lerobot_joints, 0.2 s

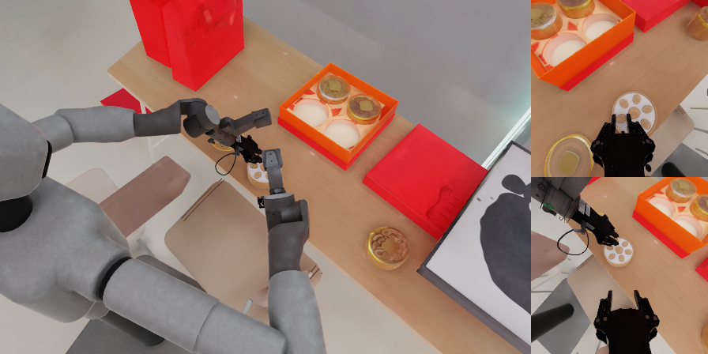R joints 60 86 -80 -117 72 37 4, 415 -285 112, 48 32 -82, 57 -82 0, 50. L joints -65 -3 79 -52 -61 47 -2, 554 -163 58, 35 -49 -80, -81 -58 0, 24. Camera -52 -515 1096, 45 25 -86, 47 -88 0
{"right_j1.pos": 60.1, "right_j2.pos": 86.2, "right_j3.pos": -80.2, "right_j4.pos": -116.5, "right_j5.pos": 72.3, "right_j6.pos": 36.9, "right_j7.pos": 4.1, "right_grip.pos": 71, "left_j1.pos": -64.9, "left_j2.pos": -3.4, "left_j3.pos": 79.2, "left_j4.pos": -51.5, "left_j5.pos": -60.6, "left_j6.pos": 47.5, "left_j7.pos": -1.7, "left_grip.pos": 34}

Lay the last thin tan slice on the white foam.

{"right_j1.pos": 60.1, "right_j2.pos": 86.2, "right_j3.pos": -80.2, "right_j4.pos": -116.5, "right_j5.pos": 72.3, "right_j6.pos": 36.9, "right_j7.pos": 4.1, "right_grip.pos": 72, "left_j1.pos": -65.0, "left_j2.pos": -3.5, "left_j3.pos": 79.2, "left_j4.pos": -51.3, "left_j5.pos": -60.6, "left_j6.pos": 47.2, "left_j7.pos": -1.7, "left_grip.pos": 27}
